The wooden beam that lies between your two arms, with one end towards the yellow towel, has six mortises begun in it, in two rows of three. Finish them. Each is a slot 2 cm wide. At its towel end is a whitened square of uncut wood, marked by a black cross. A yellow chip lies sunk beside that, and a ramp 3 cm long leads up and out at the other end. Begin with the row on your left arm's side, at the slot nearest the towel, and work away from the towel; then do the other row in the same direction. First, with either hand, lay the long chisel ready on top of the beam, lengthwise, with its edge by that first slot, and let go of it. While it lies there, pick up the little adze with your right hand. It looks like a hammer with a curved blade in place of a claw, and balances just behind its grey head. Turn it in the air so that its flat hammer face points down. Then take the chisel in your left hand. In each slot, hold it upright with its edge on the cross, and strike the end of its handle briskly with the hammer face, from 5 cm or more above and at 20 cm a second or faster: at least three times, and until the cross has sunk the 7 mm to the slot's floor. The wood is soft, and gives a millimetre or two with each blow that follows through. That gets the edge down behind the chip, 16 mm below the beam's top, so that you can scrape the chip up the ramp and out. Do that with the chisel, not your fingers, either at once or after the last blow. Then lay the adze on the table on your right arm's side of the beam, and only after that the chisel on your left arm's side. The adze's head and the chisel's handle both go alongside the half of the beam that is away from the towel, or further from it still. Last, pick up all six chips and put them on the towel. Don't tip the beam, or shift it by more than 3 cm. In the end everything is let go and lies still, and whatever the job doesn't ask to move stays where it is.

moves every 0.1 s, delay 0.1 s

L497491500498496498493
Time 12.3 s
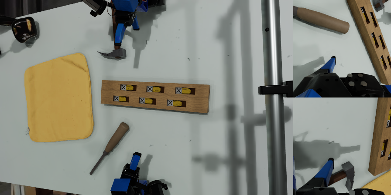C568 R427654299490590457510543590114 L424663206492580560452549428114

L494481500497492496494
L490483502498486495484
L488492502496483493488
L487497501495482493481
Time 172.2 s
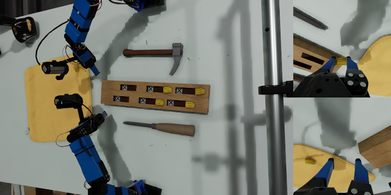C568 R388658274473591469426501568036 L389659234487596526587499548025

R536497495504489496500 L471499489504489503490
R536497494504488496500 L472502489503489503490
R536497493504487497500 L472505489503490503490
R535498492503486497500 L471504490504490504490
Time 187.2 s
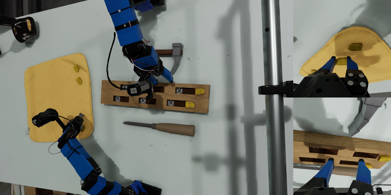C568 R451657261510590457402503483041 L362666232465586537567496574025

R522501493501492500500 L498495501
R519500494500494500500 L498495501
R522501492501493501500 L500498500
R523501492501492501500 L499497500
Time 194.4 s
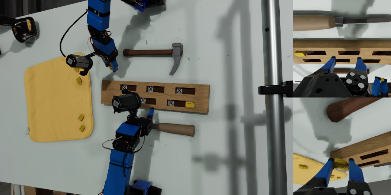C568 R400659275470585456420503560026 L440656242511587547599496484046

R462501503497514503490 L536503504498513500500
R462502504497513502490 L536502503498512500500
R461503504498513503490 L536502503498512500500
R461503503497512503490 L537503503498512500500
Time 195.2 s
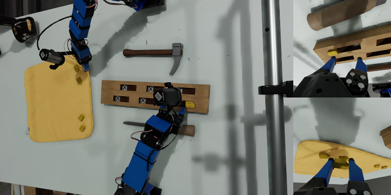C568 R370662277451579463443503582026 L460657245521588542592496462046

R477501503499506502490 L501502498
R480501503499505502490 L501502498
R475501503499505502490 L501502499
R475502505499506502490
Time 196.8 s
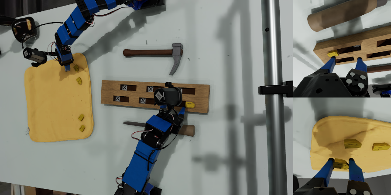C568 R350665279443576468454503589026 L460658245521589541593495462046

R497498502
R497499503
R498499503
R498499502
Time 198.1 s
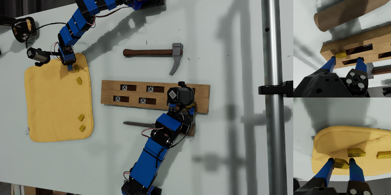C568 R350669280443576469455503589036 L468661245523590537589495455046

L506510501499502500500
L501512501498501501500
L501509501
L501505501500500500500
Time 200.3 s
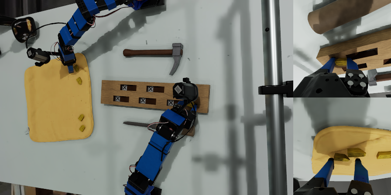C568 R350668280443576469455503589036 L467666246521591535590496457025

R506468503 L480479497505494498490
R512472507 L471490494502492499490
R514474508 L467497492499490500490
R514473508 L469497493501490500490
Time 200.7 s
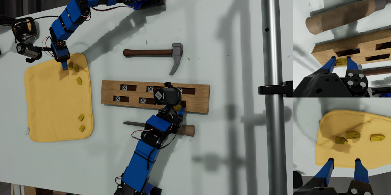C568 R354655282443576469455503589036 L456659243519590540594495467025

R509485505 L468498493501489500490
R503496502 L468497493501489500490
R501502501 L468497493501488500490
R501502501 L468497493501488500490
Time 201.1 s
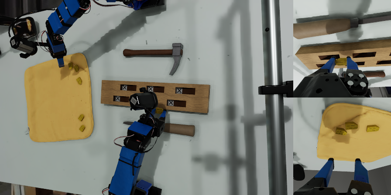C568 R356650283442575468455504589036 L442658240512590542598495483025

R501502501 L468497493501487500490
L468496493502487500490
L468497493502486500490
L468498493502486500490
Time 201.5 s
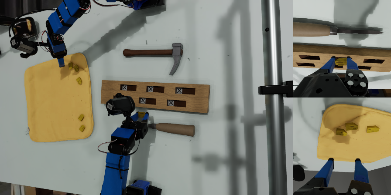C568 R356650283442575468455503589036 L428657237503590544600495502025

L468499493502486500490
L468499493501486500490
L468499493501485500490
L467499493502485500490
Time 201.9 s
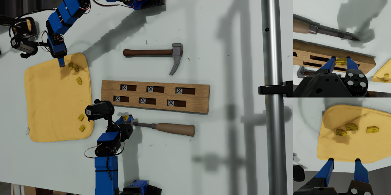C568 R356651283442575468455503589036 L414658234494590544597496524025

L467500492502485501490
L468500493502486501490
L468502493501486501490
L468503493501486501490
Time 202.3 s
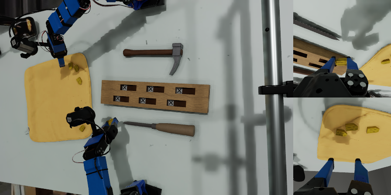C568 R356651283442575468455503589036 L400659230484590541590496544025

L467502493502486501490
L467502493502486501490
L467503494502487501490
L467503494502488502490
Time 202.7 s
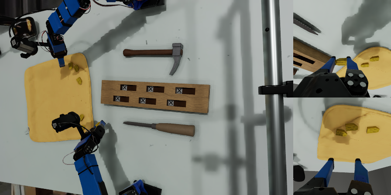C568 R356651283442575468455503589036 L386660227476589538579496561025

L467503493502488502490
L467502493502488502490
L467503493502489502490
L467504493502490502490
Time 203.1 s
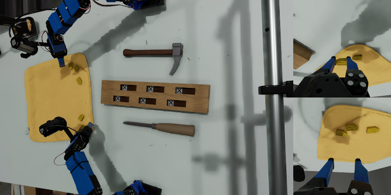C568 R356651283442575468455503589036 L372662224468588535567496574025

L467504493501490501490
L470502493501491502490
L481501495501495501490
L485501496500496501490
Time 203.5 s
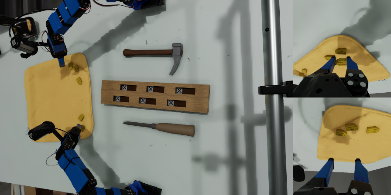C568 R356651283442575468455503589036 L360664222462587532558495581025

L483501496500496501490
L483501495501495501490
L487500497501496501490
L491500497
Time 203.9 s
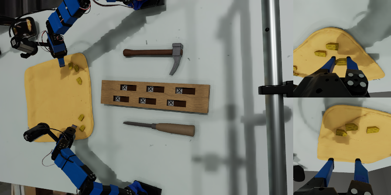C568 R356651283442575468455503589036 L354665221460587530554495584025

L495502498
L499505499
L500507499
L499507500
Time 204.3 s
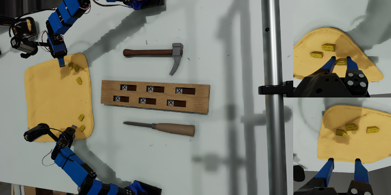C568 R356651283442575468455503589036 L354668220462588529553496585025

L498503501
L499503500
L499501500501500501514
L498499500501500501513
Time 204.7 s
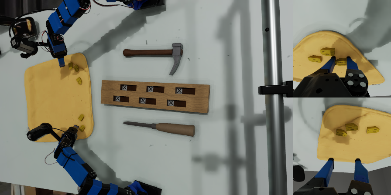C568 R356651283442575468455503589036 L354670220462588529553496585026

L498496501501500502511
L498498500
L498497500
L498497500
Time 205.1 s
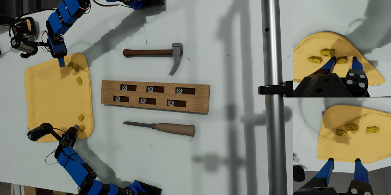C568 R356651283442575468455503589036 L354670220461587529553496585037

L498498500
hold
hold
hold
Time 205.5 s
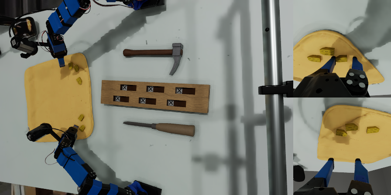C568 R356651283442575468455503589036 L353669220460587530553495585037

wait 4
L501487499
L502474499501500501500
L507470496
L512474493499500499500
L516478491498500497500
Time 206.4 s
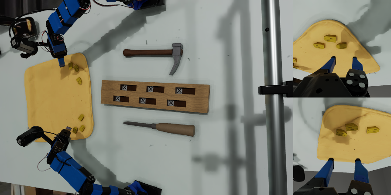C568 R356651283442575468455503589036 L354658219457584532553495585037

L517478490498500497500
L510488494
L503500498
L502504500
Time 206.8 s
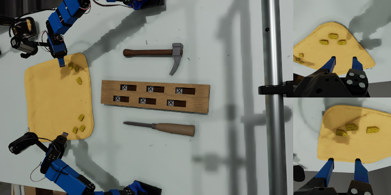C568 R356651283442575468455503589036 L358650216458585531553495585037

L502503500
L502504499
L502504499
L502502500
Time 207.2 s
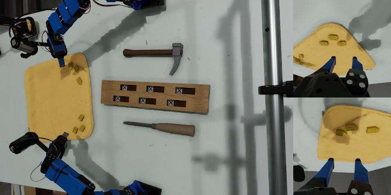C568 R356651283442575468455503589036 L358651216458586531553495585037

hold
hold
hold
hold
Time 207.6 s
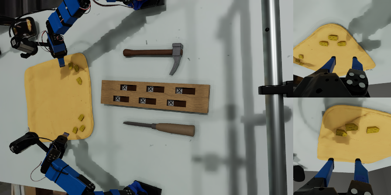C568 R356651283442575468455503589036 L359651216459586531553495585037

hold
hold
hold
hold
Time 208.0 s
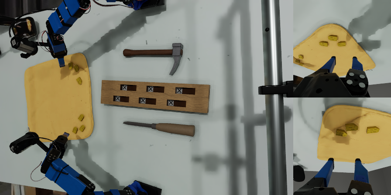C568 R356651283442575468455503589036 L359651216459586531553495585037

hold
hold
hold
hold
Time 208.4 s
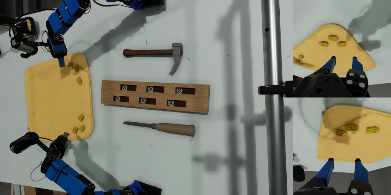C568 R356651283442575468455503589036 L359651216459586531553495585037

done
